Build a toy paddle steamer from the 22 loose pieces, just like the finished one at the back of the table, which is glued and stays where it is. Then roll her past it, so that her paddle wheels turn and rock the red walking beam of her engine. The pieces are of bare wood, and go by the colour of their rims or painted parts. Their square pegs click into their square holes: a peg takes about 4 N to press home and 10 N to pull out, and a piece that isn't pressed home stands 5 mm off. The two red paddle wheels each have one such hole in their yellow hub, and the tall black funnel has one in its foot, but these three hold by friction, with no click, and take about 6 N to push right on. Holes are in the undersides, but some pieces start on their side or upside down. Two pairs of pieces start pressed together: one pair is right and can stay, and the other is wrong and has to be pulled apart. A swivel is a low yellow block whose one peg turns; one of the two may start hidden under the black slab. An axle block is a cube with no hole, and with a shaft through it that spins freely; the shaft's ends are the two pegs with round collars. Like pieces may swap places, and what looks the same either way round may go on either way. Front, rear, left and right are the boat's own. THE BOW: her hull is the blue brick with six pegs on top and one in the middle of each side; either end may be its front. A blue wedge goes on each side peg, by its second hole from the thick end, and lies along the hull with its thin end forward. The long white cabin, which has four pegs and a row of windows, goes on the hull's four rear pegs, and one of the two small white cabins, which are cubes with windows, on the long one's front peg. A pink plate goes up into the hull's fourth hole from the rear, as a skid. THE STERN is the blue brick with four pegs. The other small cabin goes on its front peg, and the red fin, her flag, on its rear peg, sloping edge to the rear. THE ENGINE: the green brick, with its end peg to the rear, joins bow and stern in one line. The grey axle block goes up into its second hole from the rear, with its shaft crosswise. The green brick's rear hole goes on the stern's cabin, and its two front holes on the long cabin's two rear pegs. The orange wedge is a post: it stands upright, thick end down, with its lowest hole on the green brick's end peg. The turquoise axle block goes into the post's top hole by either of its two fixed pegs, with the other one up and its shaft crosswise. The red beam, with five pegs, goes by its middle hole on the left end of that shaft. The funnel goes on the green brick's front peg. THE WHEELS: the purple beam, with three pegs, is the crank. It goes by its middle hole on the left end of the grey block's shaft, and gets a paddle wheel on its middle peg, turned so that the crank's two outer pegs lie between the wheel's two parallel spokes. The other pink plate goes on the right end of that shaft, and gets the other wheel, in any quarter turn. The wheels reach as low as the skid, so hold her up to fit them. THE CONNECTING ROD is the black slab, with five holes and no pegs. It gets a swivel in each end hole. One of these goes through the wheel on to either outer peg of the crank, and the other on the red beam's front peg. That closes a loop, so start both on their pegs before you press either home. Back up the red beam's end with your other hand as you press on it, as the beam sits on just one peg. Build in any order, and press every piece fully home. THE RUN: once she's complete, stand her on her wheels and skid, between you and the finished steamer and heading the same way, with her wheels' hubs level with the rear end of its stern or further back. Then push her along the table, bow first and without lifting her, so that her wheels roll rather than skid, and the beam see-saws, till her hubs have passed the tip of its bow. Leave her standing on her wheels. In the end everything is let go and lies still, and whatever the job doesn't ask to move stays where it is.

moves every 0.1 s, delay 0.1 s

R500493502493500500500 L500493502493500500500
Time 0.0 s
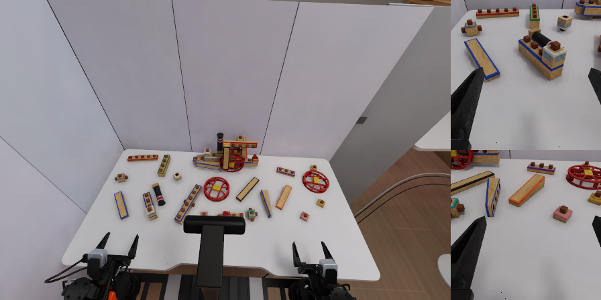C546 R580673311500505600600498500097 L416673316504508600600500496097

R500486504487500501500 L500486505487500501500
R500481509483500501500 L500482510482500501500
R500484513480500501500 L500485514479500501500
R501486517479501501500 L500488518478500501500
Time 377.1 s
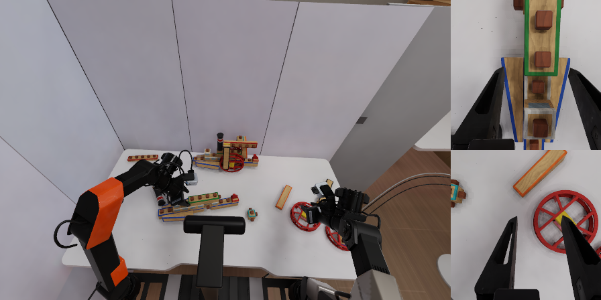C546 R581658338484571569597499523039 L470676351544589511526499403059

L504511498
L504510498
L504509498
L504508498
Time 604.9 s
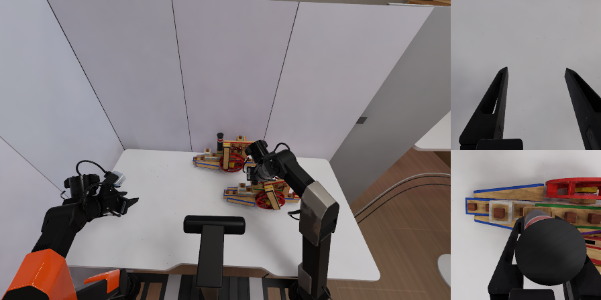C546 R538658369497588547600502502026 L418659344524572565593501464052

R504501500 L490499499500493498500
R503500500 L492499499501495499500
R502500500 L495500499501497500500
R502499500 L498500499
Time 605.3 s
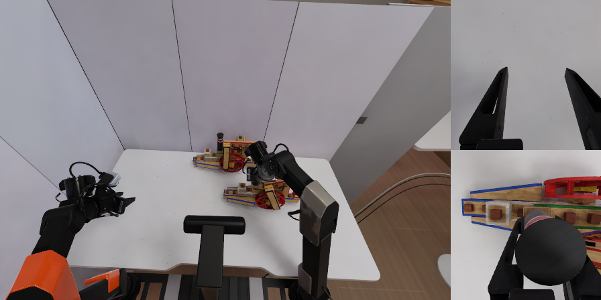C546 R538659369498588547600502500026 L416658344521571567595500470052

R502499500
R502499500
R502499500
R502499500
hold
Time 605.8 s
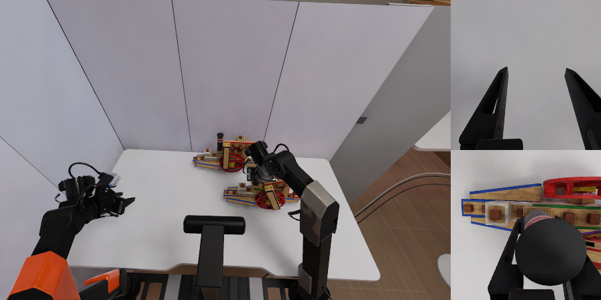C546 R539659369498588547600502500026 L416658344521571567595500470052

hold
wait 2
R502499500501501500490
R505499501502502499490
R506499500502502499490
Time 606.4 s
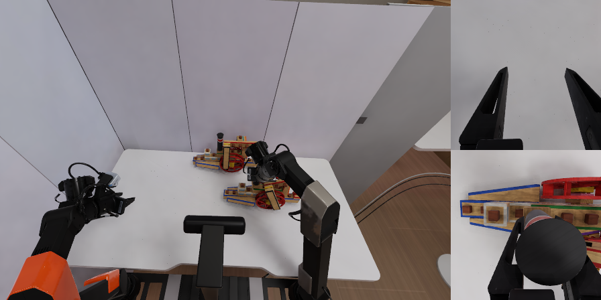C546 R540659369500587549600501499026 L416658344521571567596500470052

R506498500502502499490
R504498500
hold
hold
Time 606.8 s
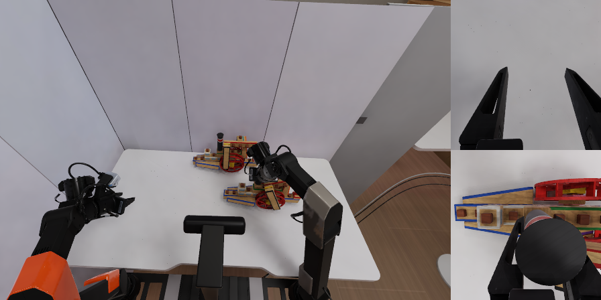C546 R541658369501587550600500497026 L416658344521571567596500470052

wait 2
R499501499
R498501499500500501490
R498502499
R499502499
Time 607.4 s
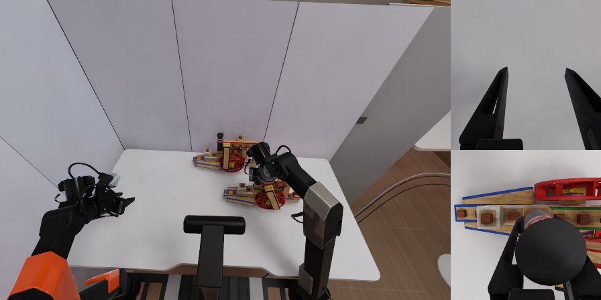C546 R541659369501586550600500497026 L416658344521571567596500470052

R499503499
R499504499
R499505499
R499505499
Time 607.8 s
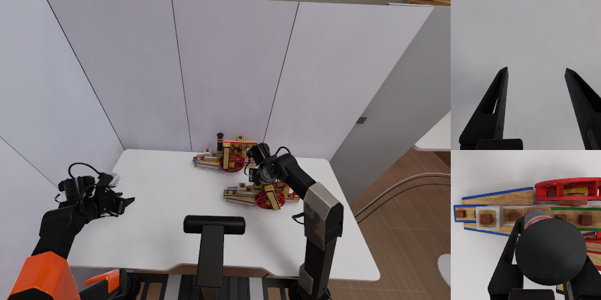C546 R541660369501586551600500497026 L416658344521571567596500470052

R499504499
R499503499
R499503499
R499503499
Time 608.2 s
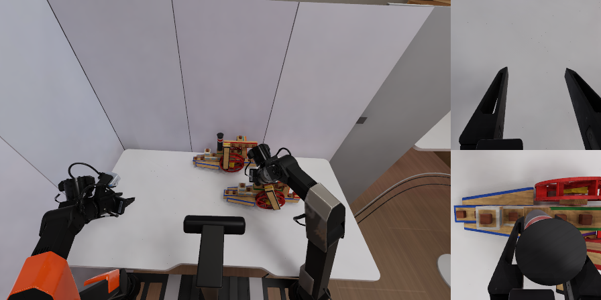C546 R542660369501586551600501497026 L416658344521571567596500470052

R499503499
R499503499
R500502499
R500502500
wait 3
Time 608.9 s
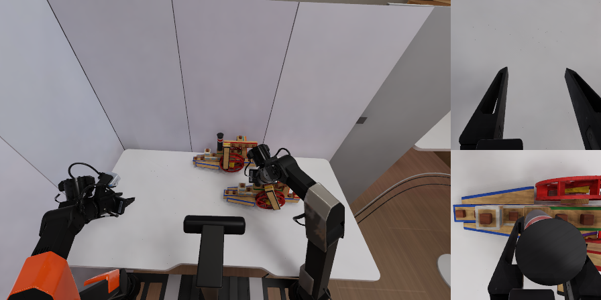C546 R541660369501586551600501497026 L416658344521571567596500470052

hold
R500502499499500500490
R500505498
R500508497498500499490
R501510497497500499490
R502511496497500499490
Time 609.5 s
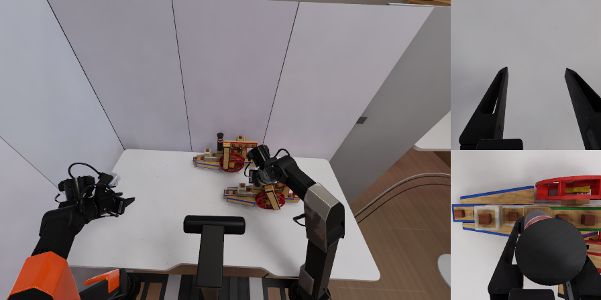C546 R541662369501586550600501497026 L416658344521571567596500470052

R502512495496499498490
R501513494495499498490
R501516494495499498490
R501516494495499498490
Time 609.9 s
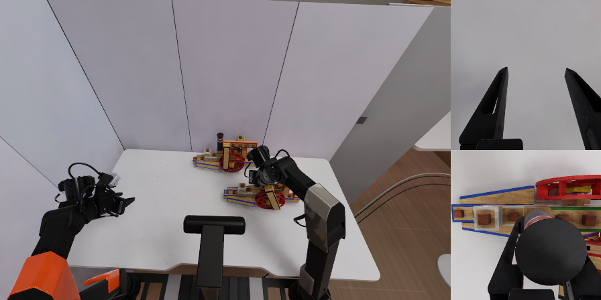C546 R541662369501586551600501497026 L416658344521571567596500470052

R502516494494500498490
R501516494494500497490
R501516494494499497490
R502516495494499497490
R502516495494500497490
R501512496495500498490
R500508498497500499490
R500504500498500499490
R499501502500500500490
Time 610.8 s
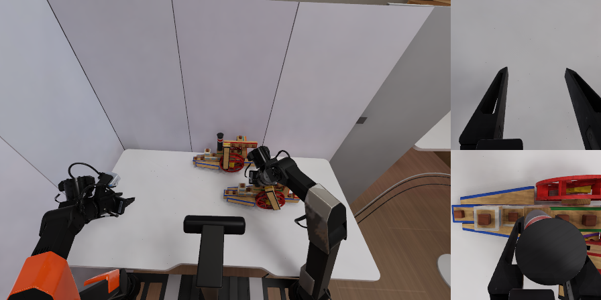C546 R541662369500586551600501497026 L416658344521571567596500470052

hold
hold
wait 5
R500501500499500500514
R500501500499500500509
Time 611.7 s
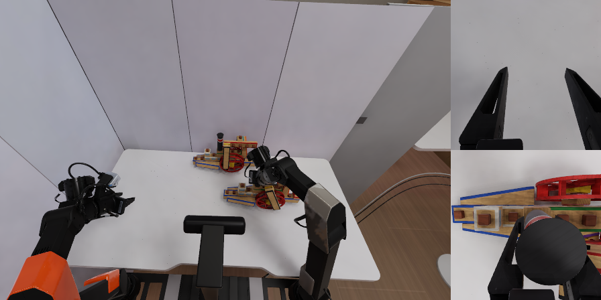C546 R541662369501586551600501497027 L416658344521571567596500470052

R499501500499500500507
R501498500
R501496499
R501497499
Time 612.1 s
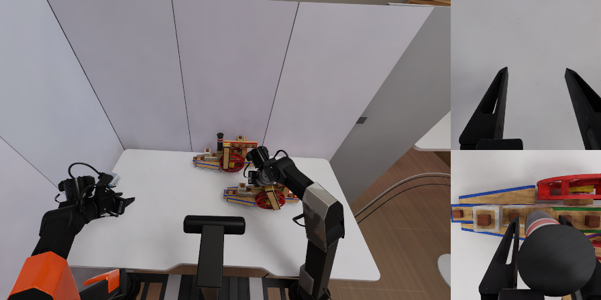C546 R541663369501587550600501497035 L416658344521571567596500470052

R501497500
hold
R500488494
R499478487
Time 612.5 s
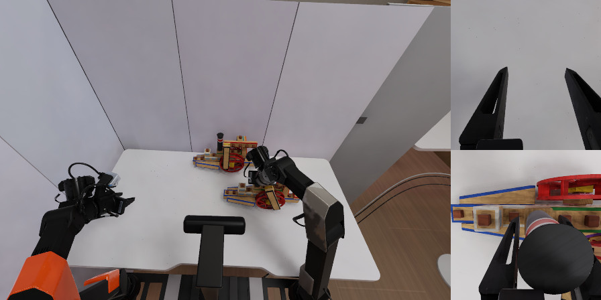C546 R542662368501587549600501497035 L416658344521571567596500470052

R492470483504497501500
R486468480506494502500
R486469480506494503500
R485469480507494504465
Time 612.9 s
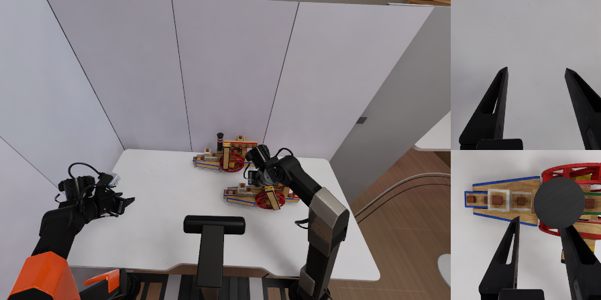C546 R538652362497585553600502502035 L416658344521571567596500470052

R484470478508493505465
R482470476508492505479
R489477483506494504500
R490477483505494505500
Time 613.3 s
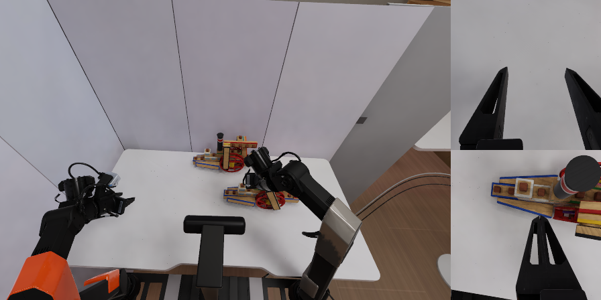C546 R532643355489580559599507510000 L416658344521571567596500470052

R490475479505492506500
R487470474506490507500
R493477481504494506500
R504474487503494506500
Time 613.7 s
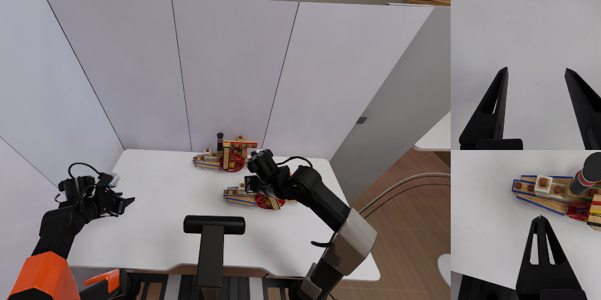C546 R527633347476574562597513521000 L416658344521571567596500470052

R513470490502492506500
R516469493502494507500
R524476503503499504500
R530485513503502500500
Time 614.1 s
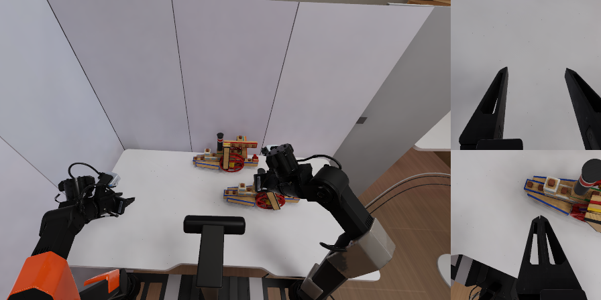C546 R533624345466571561593519530000 L416658344521571567596500470052

R534488518503504499500
R523492512502503499500
R522491513504503498500
R524488516507501497500
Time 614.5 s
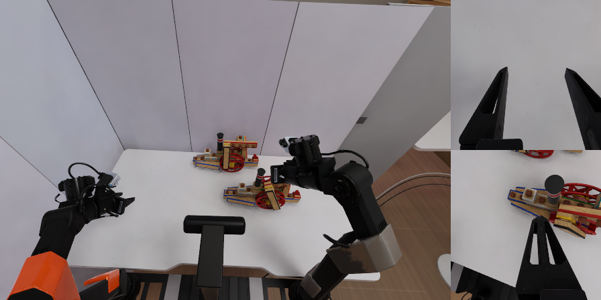C546 R543620349469569565595517527000 L416658344521571567596500470052

R530483519509503497500
R521487513506503499500
R520485511508502497500
R523483512510501494500
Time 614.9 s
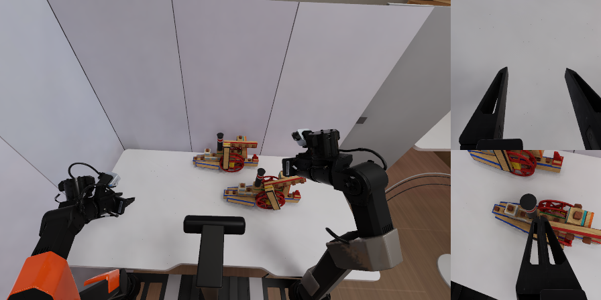C546 R552614354473563573596510527000 L416658344521571567596500470052

R527479514512502494500
R527475512514500493500
R527473510515499490500
R518481506510500493500
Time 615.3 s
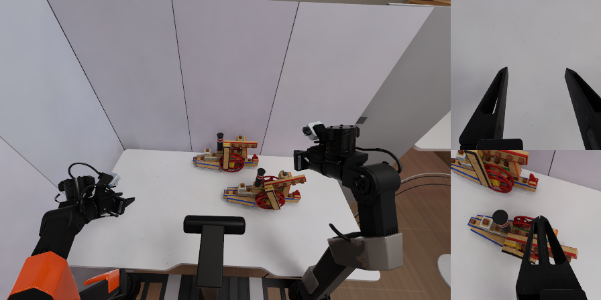C546 R563606360480553583596492528000 L416658344521571567596500470052

R513481504510498493500
R512479506512495489500
R510479508514494487500
R505482509513493487500
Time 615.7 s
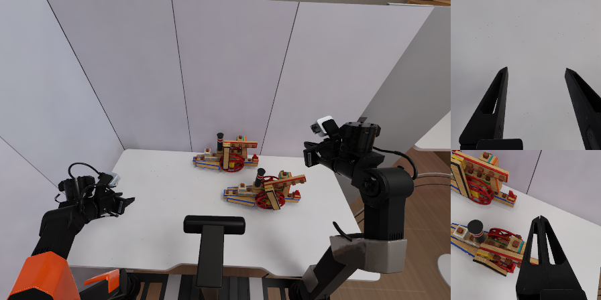C546 R567599362482543588592477531000 L416658344521571567596500470052

R497491509509489488500
R491495512508487489500
R486509519502487494500
R482519522497487498500
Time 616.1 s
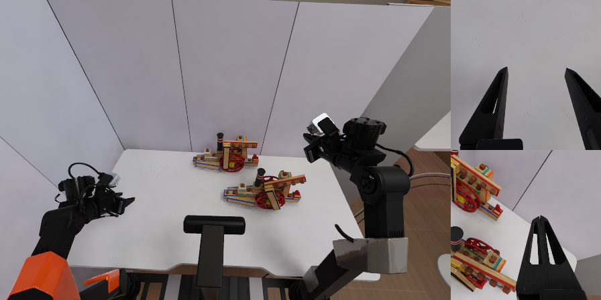C546 R565596366473535590581458541000 L416658344521571567596500470052

R483521523495489500500
R485527526492491503500
R486528526490492505500
R490526523491494505500
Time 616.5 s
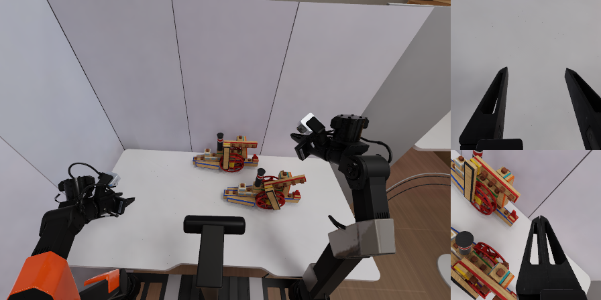C546 R558603373459540582574463555000 L416658344521571567596500470052

R493521519493497503500
R496518514493498503500
R496515511494498504500
R497514510494499504500
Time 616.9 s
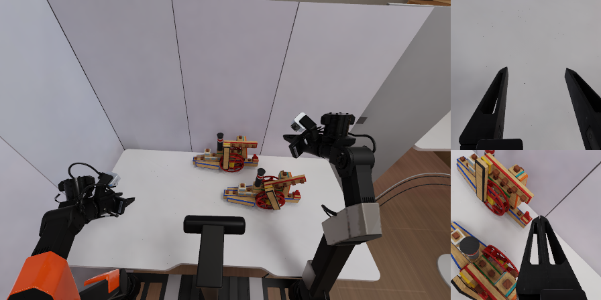C546 R555610379452545575573473563000 L416658344521571567596500470052

R498513509495499503500
R498510507496499502500
R499509506496499502500
R498509506496499502500
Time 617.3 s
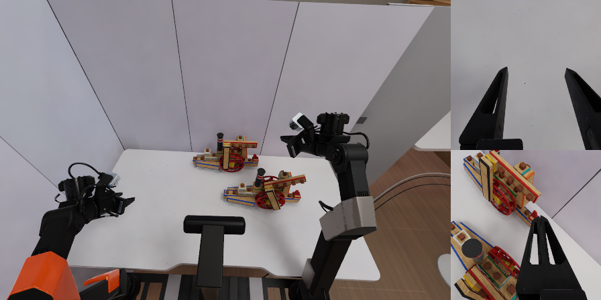C546 R555613381449547572573479565000 L416658344521571567596500470052

R498509507496500502500
R498509506497500502500
R499506504
R500503501
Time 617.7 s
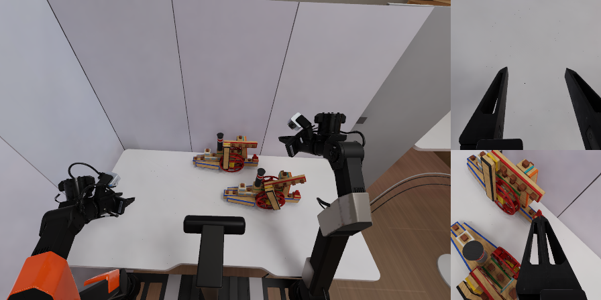C546 R554616383448549570573483566000 L416658344521571567596500470052

hold
hold
R500498500
R500498500
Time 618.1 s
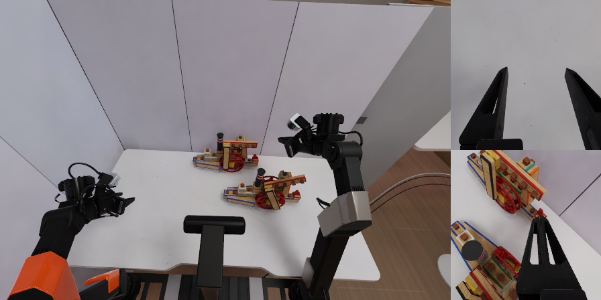C546 R554617383448550570573483566000 L416658344521571567596500470052

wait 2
R498513506493499505500
R496527513486498509500
R499526513488499506500
R500533516486501506500
R499535514483501509500
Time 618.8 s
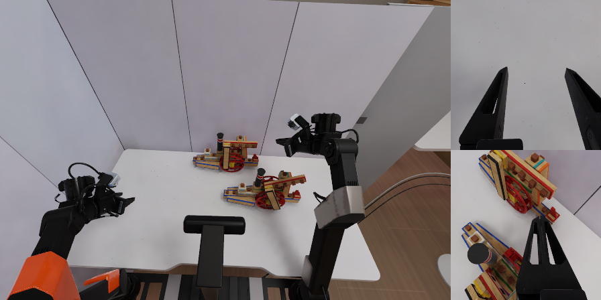C546 R553622386442552563573498568000 L416658344521571567596500470052

R501537513482501510500
R503540514481502510500
R504540512480503511500
R504538510480503511500
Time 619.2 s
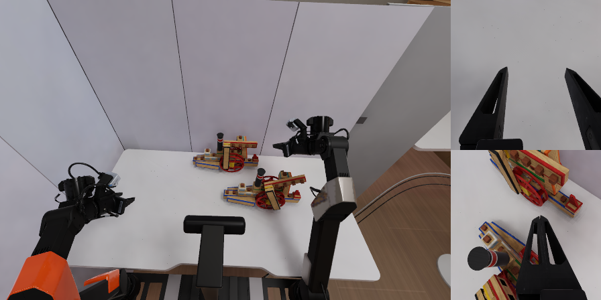C546 R553633389435555552573524564000 L416658344521571567596500470052

R505536508481503510500
R505536507481503510500
R506535505481504510500
R507534504481505510500
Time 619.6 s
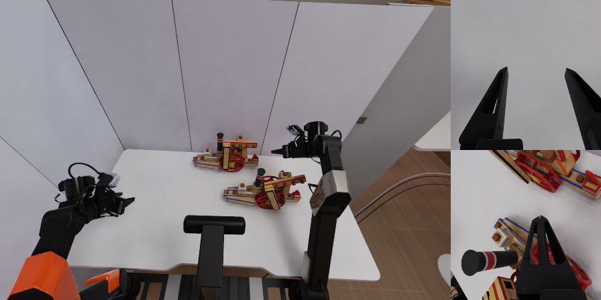C546 R555646391428557540569552550000 L416658344521571567596500470052

R507530503483505510500 L514503504500505499507
R507526502485504509500 L529506508501511498507
R505520501489503506500 L530507507501512499500
R504519501489503506500 L532509507501512499500
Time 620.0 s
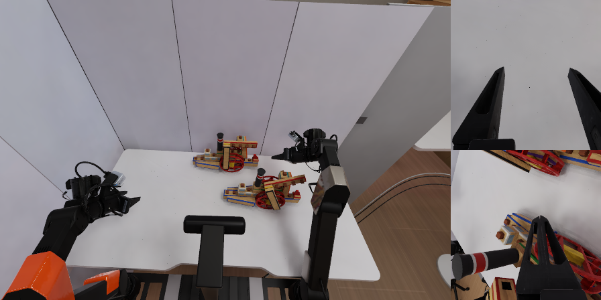C546 R557654392424555534565567536000 L421659346526570567593499464059

R504518500489503507500 L536509508501513498500
R506519500488504507500 L541510509500515498500
R504515500492503504500 L527508506500510499500
R503514500492502504500 L527508506500510499500
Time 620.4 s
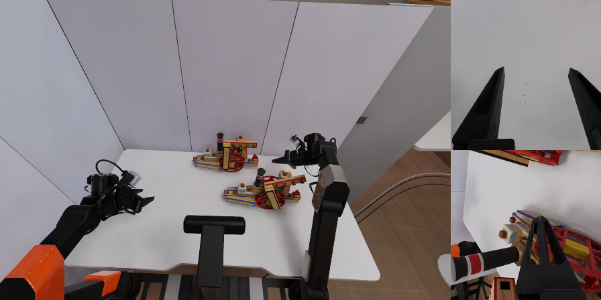C546 R559660392420552531559577523000 L433662349538568563587499450059

R503513499491503505500 L532509507500512498500
R506517499489504506500 L540510509500515498500
R504514499492502504500 L528510506499510499500
R504513499492502505500 L528510505499510499500
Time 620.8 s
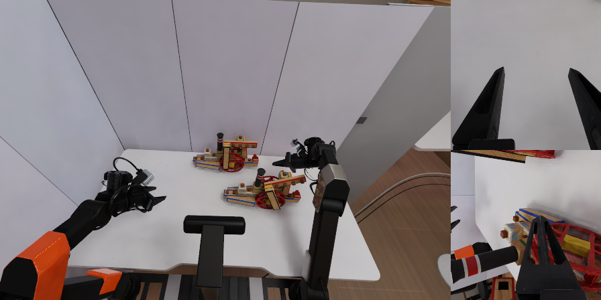C546 R560664391418550528555583512000 L444664351547566559579498438059

R504514499490503506500 L533510507500512498500
R506517498488504507500 L539511509500514498500
R504514499492503504500 L527511505499509499500
R504513498492503504500 L528511505499510499500
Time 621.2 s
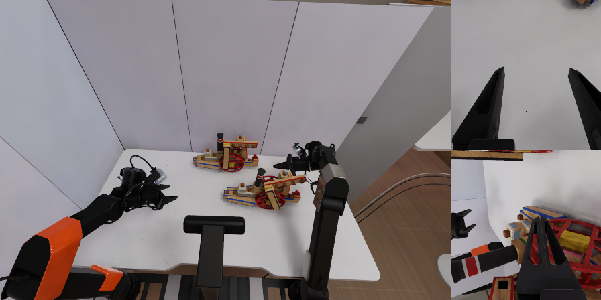C546 R562668391415547526548588500000 L455666354556564552570497428059

R504512498491503505500 L534509507500512498500
R506514498489504507500 L540512508500514498500
R504512498492503505500 L528511506500510499500
R503512498493502503500 L528511506499510499500
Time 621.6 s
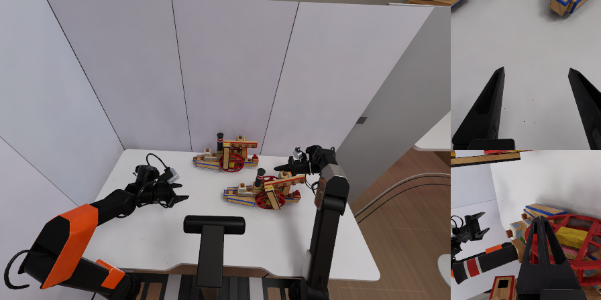C546 R564672390413543525541590487000 L468669357566562544558496419059

R502510498493502504500 L533510508500512499500
R503511498492503505500 L540510510501514498500
R503510498494502503500 L528512506499509499500
R501506499 L528513506499509499500
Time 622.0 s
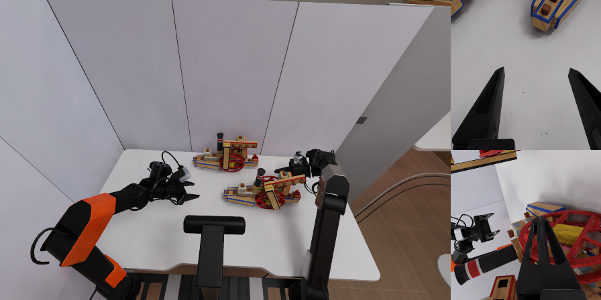C546 R565675389412541524536591478000 L479672360573559535546496411059

R500502500 L533511507500512499500
L540510509501514498500
R500502500 L528512506499510499500
R500502500 L528514505499510499500
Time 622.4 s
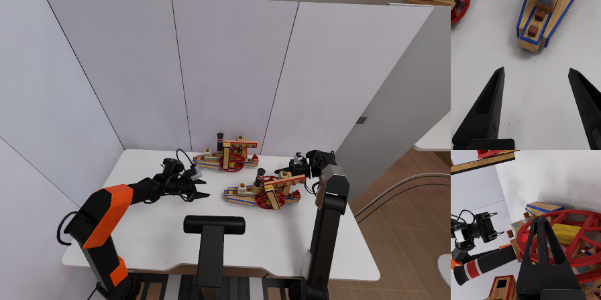C546 R565675389412540524536591478000 L489673362578557526534497406059

L533513507500511499500
L540512508500513498500
L528513505499510499500
L527516505498510499500
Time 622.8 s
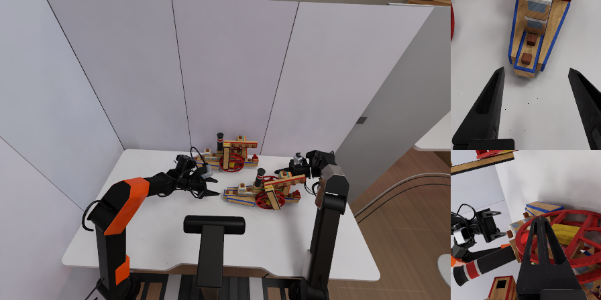C546 R565676389412541524535591477000 L501675365583553516520498402059

L530514505499511499500
L534512507500511499500
L528515504498509500500
L522515502498507500500
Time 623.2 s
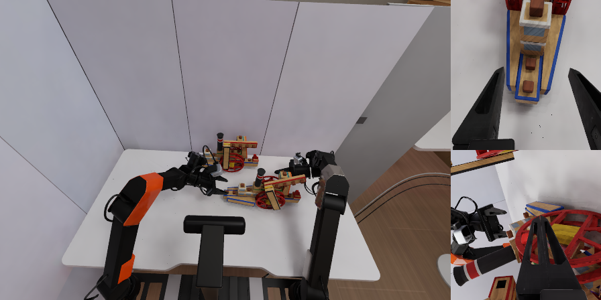C546 R565676389412541524535591477000 L511677367586551505507498400059

L518513501499505500500
L516510500499504500500
L514508499499504500500
L512507499499503500500
